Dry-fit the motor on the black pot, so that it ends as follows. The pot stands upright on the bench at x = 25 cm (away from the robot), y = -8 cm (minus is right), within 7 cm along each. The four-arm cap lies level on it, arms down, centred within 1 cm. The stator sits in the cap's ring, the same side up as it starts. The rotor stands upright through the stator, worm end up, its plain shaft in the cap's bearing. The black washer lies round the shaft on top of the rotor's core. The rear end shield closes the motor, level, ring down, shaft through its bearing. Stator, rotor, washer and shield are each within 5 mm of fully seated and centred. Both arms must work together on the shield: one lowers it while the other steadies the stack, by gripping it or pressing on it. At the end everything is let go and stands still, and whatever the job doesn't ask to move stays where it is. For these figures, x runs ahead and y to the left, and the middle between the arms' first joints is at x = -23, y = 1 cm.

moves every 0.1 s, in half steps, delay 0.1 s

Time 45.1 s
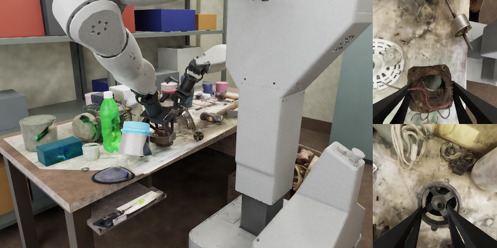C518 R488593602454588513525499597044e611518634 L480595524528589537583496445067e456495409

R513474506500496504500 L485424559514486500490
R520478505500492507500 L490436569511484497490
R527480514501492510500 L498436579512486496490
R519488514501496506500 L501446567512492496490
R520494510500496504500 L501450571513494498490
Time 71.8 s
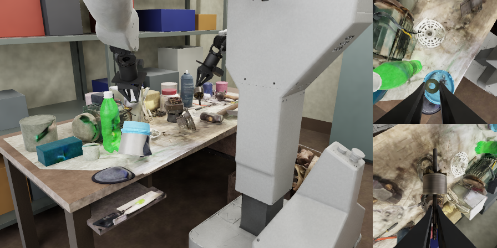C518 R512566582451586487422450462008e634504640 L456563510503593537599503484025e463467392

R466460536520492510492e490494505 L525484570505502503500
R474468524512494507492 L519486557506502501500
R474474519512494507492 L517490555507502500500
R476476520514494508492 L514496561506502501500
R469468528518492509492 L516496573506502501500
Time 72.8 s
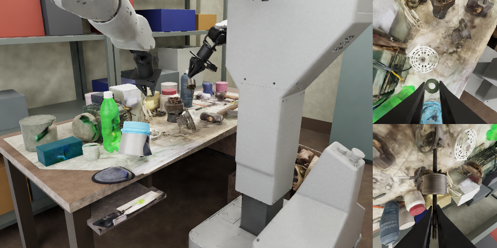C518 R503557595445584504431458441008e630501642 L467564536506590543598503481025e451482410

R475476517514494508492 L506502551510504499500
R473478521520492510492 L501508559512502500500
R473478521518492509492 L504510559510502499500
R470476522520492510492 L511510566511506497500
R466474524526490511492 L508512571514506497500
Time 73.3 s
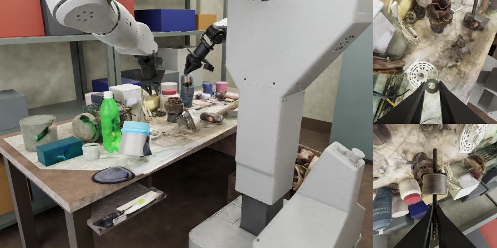C518 R499554600441580512437464431008e627500643 L470567550510587549598502478025e447490421

R466476524530488512492 L503514570515506498500
R469478520530488512492 L504516566517506496500
R471482517530488512492e489508498 L506514555515508495500
R473486516530488512492e493512496 L503514549515508495500
R478492510530488512492 L498510546517508496500
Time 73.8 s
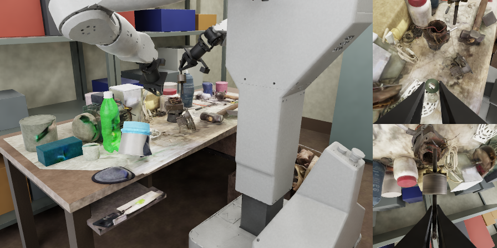C518 R493551606433570526447480418008e624500643 L473570565517579558596501472025e445496431

R482498506529488511492 L498508541517508496500
R486494500516492508492 L498504522508504498500
R486492500516492508492 L497502520511504497500
R485492502521490511492 L497500524514504497500
R488494500518492509492e505522489 L497502520511504497500
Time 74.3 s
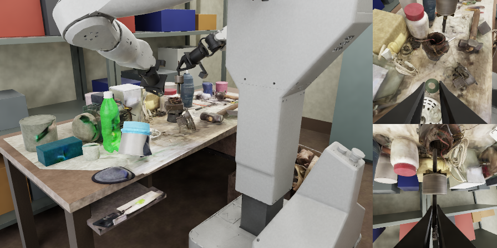C518 R490552608427559533455494411008e624502643 L474572573524571566594501466025e444500435

R489498498509496505492e506526487 L497502517509504496500
R490500496 L498498515512506496500
R493510493 L497498517514504497500
R490498496 L494498510507502500500
R489494498501500506492 L496498510508504498500
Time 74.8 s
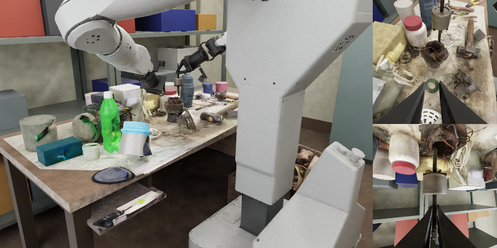C518 R490555608425557535457499410008e624506641 L474572577529565571592500461025e445502437

R489498498 L497494512514506497500
R489500498 L496494514517506496500
R492496497e501514494 L496498507508502498500
R492488497e503510495 L493498503
R492488497 L492496502
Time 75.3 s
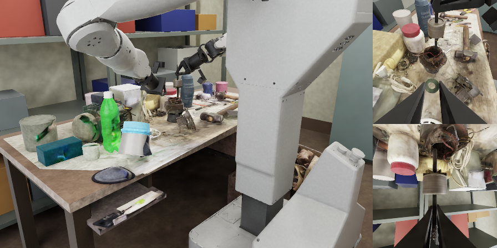C518 R489556608425556535457499410008e624507640 L475572579535558574590501457025e445503437

R494488499 L492494502
R492486497 L492494502
R492488497 L494496501
R492488497 L494498501
R494488499
R493488500
R493488500
R493488500
R493488500
R493488500
R493488500
R494488501
R496492500
R498496499
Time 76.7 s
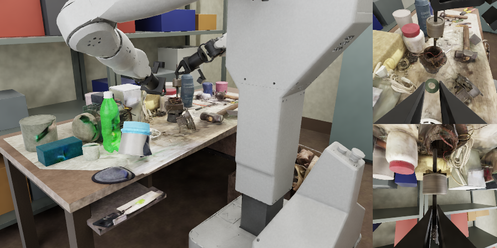C518 R488555608424555535457499410008e624508640 L475572579535558574590501457025e445503438

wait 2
R499504497
R498510496
R498514496
R500520496
R500522496
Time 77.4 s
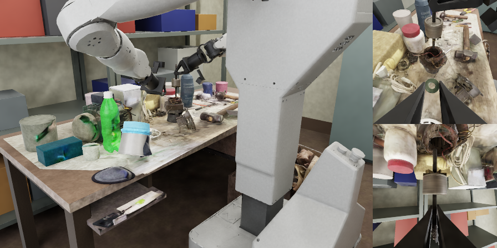C518 R487556608424554535457499410008e623508640 L475572579535558574590501457024e445503438

R499520497
R499520497
R499518497
R500520496e504518490
R500520496e505518489
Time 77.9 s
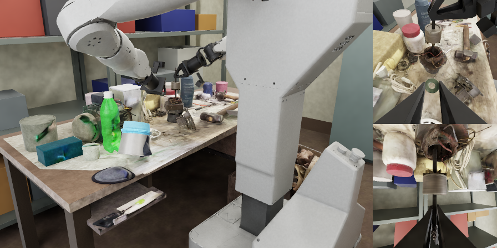C518 R487559607424554535457499410008e623510639 L475572579535558574590501457024e445503438

R500520496
R501522494
R499512497
R501508498
R501506498
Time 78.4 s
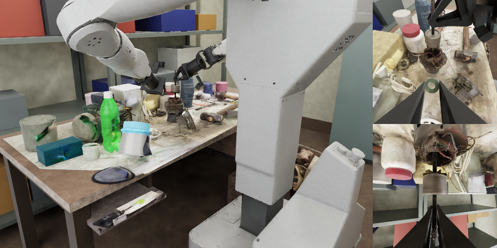C518 R486562607424555535457499410008e623513637 L475572579535558574590501457024e445503438

R503506499
R504506498
R504506498
R504506498
R504504498
R502504497
R501504498
hold
R503504499
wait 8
R498502499
R498506496
R499508494
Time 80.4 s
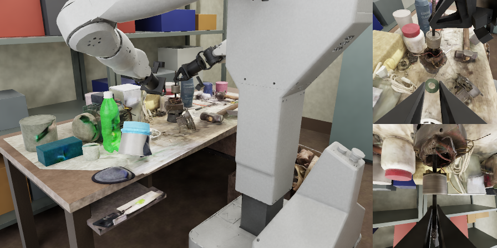C518 R487563607424555535457499410008e623513637 L475572579535558574590501457024e445503438

R498508492
R498508492
R498506496
R498508496
R499508497
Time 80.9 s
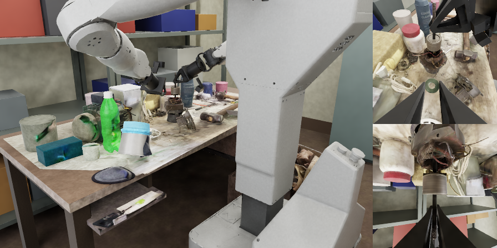C518 R486565606424555535458499409008e622514637 L475572579535558574590501457024e445503438

R499508497
R499506497
R498506499
R499508497
R499508497e504510493
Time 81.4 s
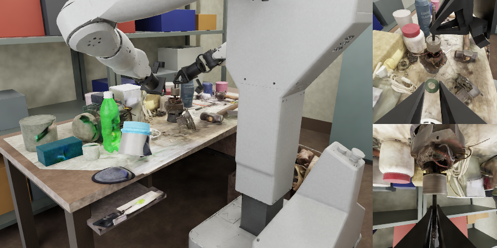C518 R486566606424554535457499410008e622514636 L475572579535558574590501457024e445503438

R501508498e504510493
R501506498
R503508495
R502508497
R502508497
R502506497
R503508495
R503502495
R502496497
R504492498
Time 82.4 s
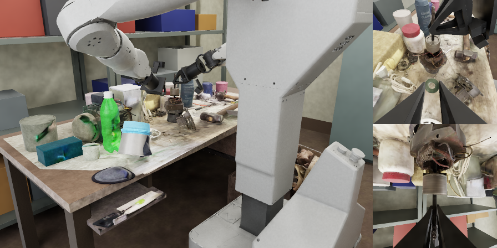C518 R486566606423554535457499410008e622515636 L475572579535558574590501457024e445503438

R503488499
R502484501
R502482501
R501492503
R499500502
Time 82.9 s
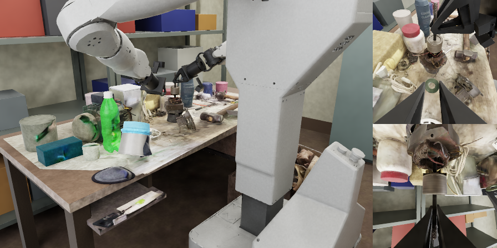C518 R486564604423555534459498409008e622515636 L475572579535558574590501457024e445503438

R497504501
R497506501
R498508499
R499508497
R500508496
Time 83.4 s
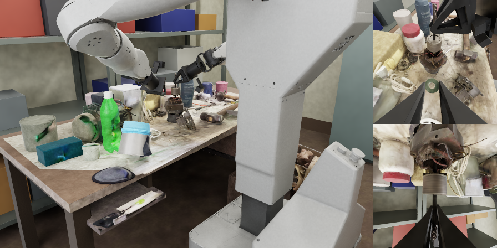C518 R486565605424555535458498409008e622515636 L475572579535558574590501457024e445503438

R499506497
R498506499
R498508499
R501508498
R501504498
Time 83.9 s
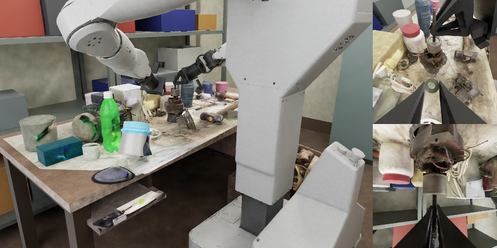C518 R486567605424555535457499410008e622516636 L475572579535558574590501457024e445503438

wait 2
R499508497
R498514499
R498512499
R498512499
R498512499
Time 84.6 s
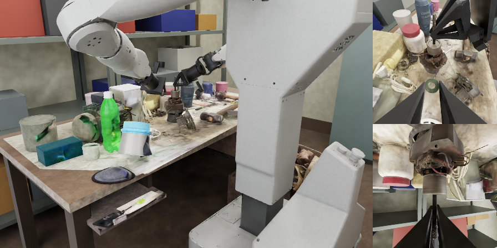C518 R486569605424555535457499410008e622516635 L475572579535558574590501457024e445503438

R498512499
R499514497
R498514499
R499514497
R499514497
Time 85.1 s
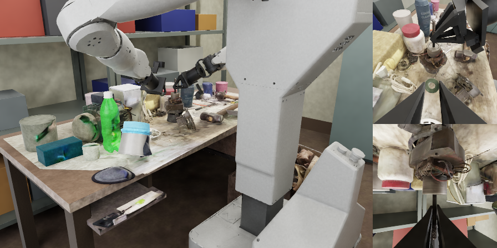C518 R486572605424555535457499410008e622517635 L475572579535558574590501457024e445503438

R499514497
R499514497
R498514499
R498514499
R501514498e504514490
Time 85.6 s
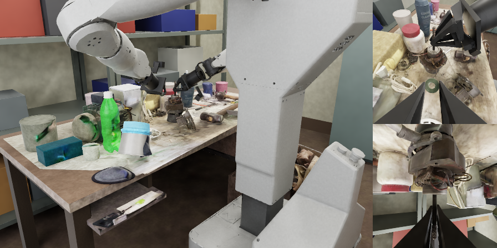C518 R486575605424555535457499410008e621519634 L475572579535558574590501457024e445503438

R501514498e505514489
R501514498
R499516497
R499514497
R499516497
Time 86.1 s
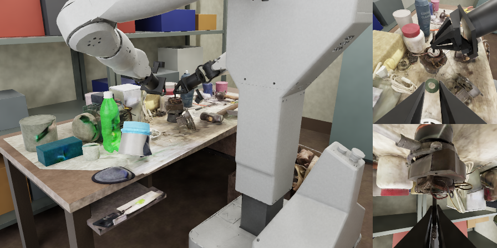C518 R486578605424555535457499410008e622520632 L475572579535558574590501457024e445503438

R501514498
R501508498
hold
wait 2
R499502497500500500538 L504496505496498500500
R500502500500500500538 L508490510490496501500
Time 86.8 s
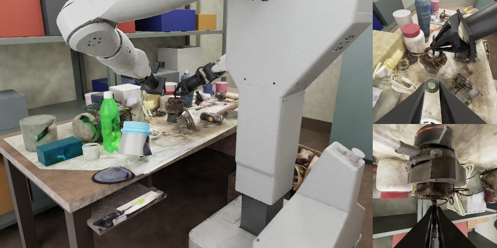C518 R486580605424554535457499410012e622521632 L475573579534558574590501457024e445503438

R521490489501500498530 L509486512489496503500
R544478482499500497510 L514476518490496501500
R546478479485506498500 L512474519489494503500
R541492495473516498500 L511476516489494503500
R533504504466520498500 L512476515489494503500
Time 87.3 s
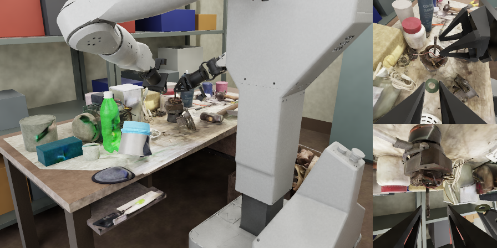C518 R490574601423555533456492410045e625520632 L477570581530567568593498462024e444503441

R527506498463520498500 L512476515488494504500
R525508497463518498500 L514474516488496504500
R524512499464518497500 L514472518490496505500
R525514501464520497500e529508487 L512474522491496504500
R523512505463520498500e530508486 L515478521491496504500
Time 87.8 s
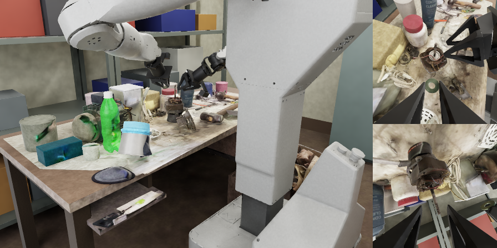C518 R494573602428564528442466426045e631520631 L479565584524575562595497468024e443503446

R525516501463518498500 L513480520492496505500
R527520502464518497500 L515482521492496505500
R525518506464520497500 L513484520493496503500e487484537
R521512508463520498500 L513484520493498503500e485478540
R521514508463518498500 L508480521495498504500
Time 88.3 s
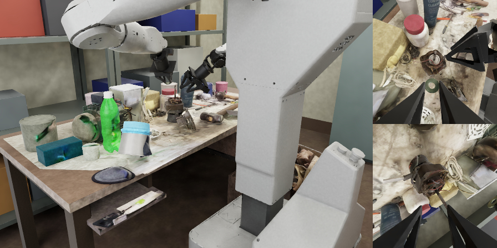C518 R498574603431570518431446451045e637521629 L482562588519580557596497472024e441503454

R525518509463518498500 L506480525497498505500
R525518509463520498500 L509488520495498504500e489480538
R525518509464520497500 L511492516493498503500e485472540
R524516508464520497500 L506486520494498506500
R523514509463520498500 L503482525496498507500
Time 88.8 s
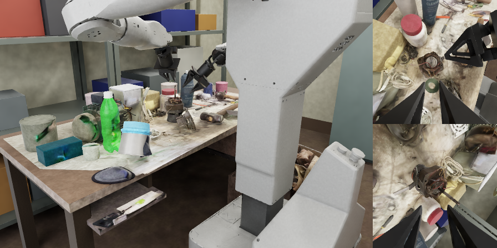C518 R501575605433573507427434483045e642520628 L485560592516584553597498474024e439499462

R524514510463520498500 L508490521495498504500e491478537
R524516510464518497500 L509496515494498501500e490472536
R524516508464518497500 L504490517497498505500
R521514508465520500500 L501486522499496506500
R522512506465520500500 L506494518495496504500e495480535
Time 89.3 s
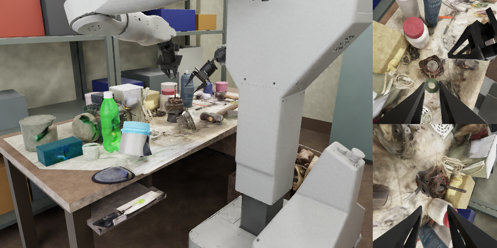C518 R504575607432573495427433517045e648520626 L486557596511586550597501477024e437495470

R525514506463520498500 L510500514493498503500e493474538
R523514505463520498500e526506481 L504496517494498506500
R522512506463520498500e526508481 L500492519496496507500
R522516502463518498500 L503500514494496506500
R522516499462518500500 L508504510492498505500e498480534
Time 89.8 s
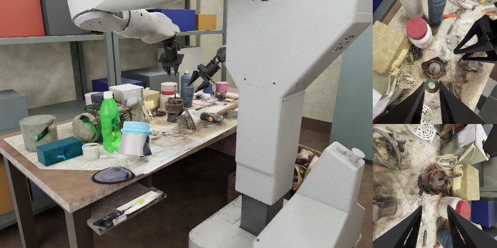C518 R507575610429569486434443549045e653520623 L486557599505589546598504480024e437493478

R521514501462520500500 L506506509493498503500e496476533
R518510504463520498500 L501502510495498504500
R518508504463518498500 L497500512
R517508503462520500500 L499506506
R518510504464520501500 L501508503
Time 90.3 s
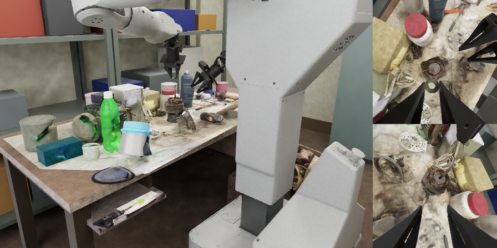C518 R510575611426563477445463575045e658521619 L487559601503591542598506482024e437491483

R518512502465520500500 L501510503e499492509
R517510499463520498500 L502510504e499492509
R515508502462520500500 L501508503
R515508502464520501500 L501504506
R515510502464520501500 L501506506502500501500
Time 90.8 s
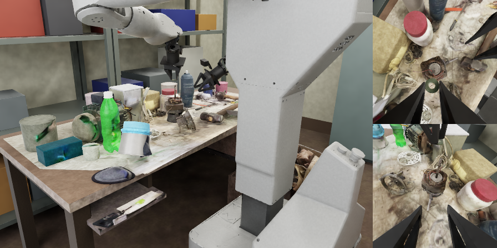C518 R513575613421554473461488591045e662522616 L487561601502591541598506482024e437490484

R511510497477512500500 L502504504
R506508494491504499500e504510486
R501504494e502508489
hold
R503504495
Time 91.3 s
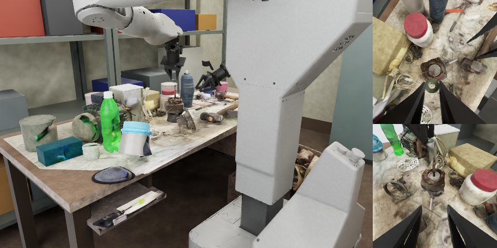C518 R515576614418551473468499595045e664524613 L487561602502591542598506482024e437490485

R502502497
R502504497
R502504497
R502502497
R502502497
R502502497
R502502497
R502502497
R502502497
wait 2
L501504503
L500508507
L499510509
L502510508
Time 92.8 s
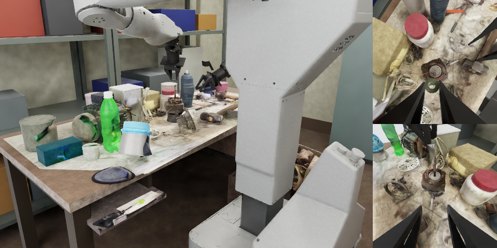C518 R515576614419551472468500595045e664524613 L487562603501591542598507482024e437490485

L504510505
L505510503
L506510501
L504510500
L504510500
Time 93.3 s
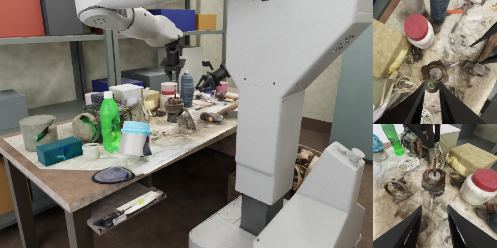C518 R515576614419551472468500595045e664524613 L487563604501591542598507482024e438491487

L502510501
L502510501
L502508501
L504510500
L504510500
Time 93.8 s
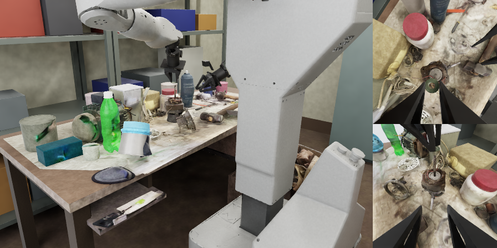C518 R515576614419551472468500595045e664524613 L487565605501591542598507482024e438492488

L504506500
L504504498
L504502498e503510495
hold
L502502497
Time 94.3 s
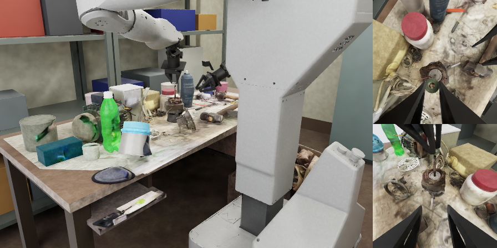C518 R515576614419551472468500595045e664524613 L488566605501591543598507482024e438493488

hold
hold
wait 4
L502504501
L501508503
L502510504
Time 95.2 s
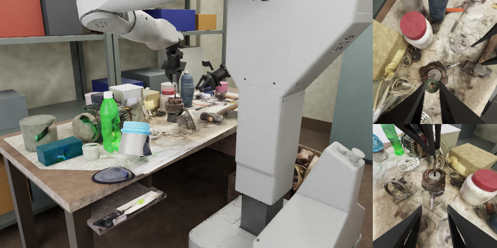C518 R515576614419551472468500595045e664524613 L488567605502591542598506482024e439494488

L502510501
L503508502
L505508503
L503510502
L504510500
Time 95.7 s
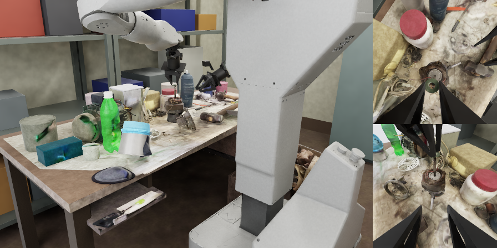C518 R515576614419551472468500595045e664524613 L487568605501591542598507482024e439494488

L504508500
L504506500
L503506499
L504506498
L504506498
L504506498
L504506498
L504508498
L504506498
L501506498
L501506498
L501506498
L502506497
L502506497
L502506497
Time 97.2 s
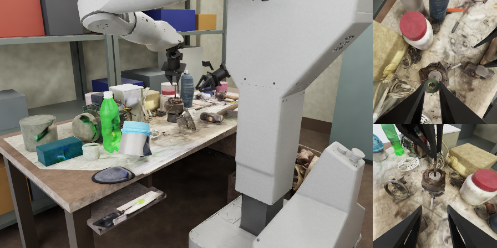C518 R515576614419551472468500595045e664524613 L488568606502590543598507482024e439495488

L501506498
L501504498
L501494498
L499484497
L498476496
L497468498
L495466497
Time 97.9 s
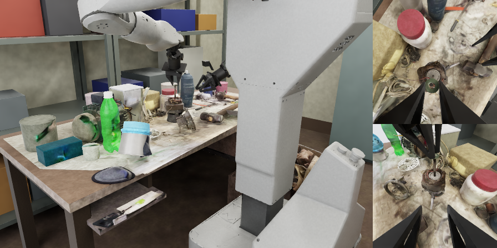C518 R515576614419551472468500595045e664524613 L489568605502591541598506482024e439494488

L490462496
L487462499503500502495
L487464499503498502495
L500500500500500500495
L500500500500500500495
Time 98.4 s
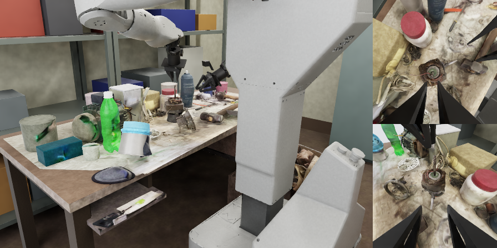C518 R515576614419551472468500595045e664524613 L488563603503591542598505482017e438492486

L499494502500500500495
L496490502502500501495
L497490505502500501495
L497490505502500501495
L497490505502500501495
